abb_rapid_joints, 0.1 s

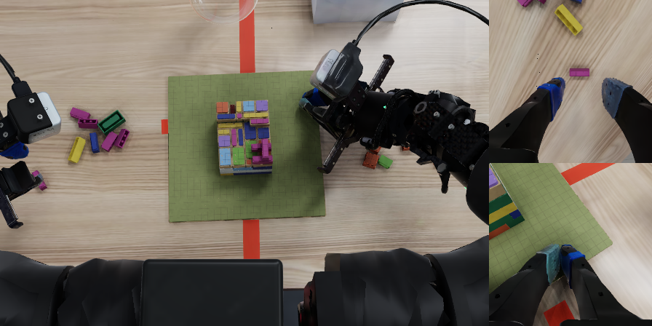R joints 29 27 -68 40 25 27 17, 318 -77 13, 42 67 -62, 85 -53 -1, 0. L joints -26 -67 63 82 -37 -34 24, 227 256 59, 14 -26 -96, -89 -46 0, 33. Camera -15 -2 849, 29 1 -96, -3 -100 -1
T_ROB_R: MoveAbsJ [29.3,27.3,-67.8,40.4,24.8,27.1,16.9], vmax, fine, tool0;
T_ROB_R: g_MoveTo 0.0;
T_ROB_L: MoveAbsJ [-25.7,-67.1,63.1,81.6,-36.6,-34.5,24.2], vmax, fine, tool0;
T_ROB_L: g_MoveTo 33.3;

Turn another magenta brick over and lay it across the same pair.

T_ROB_L: MoveAbsJ [-19.6,-68.7,63.4,68.9,-25.5,-36.9,-9.1], vmax, fine, tool0;
T_ROB_L: g_MoveTo 33.6;
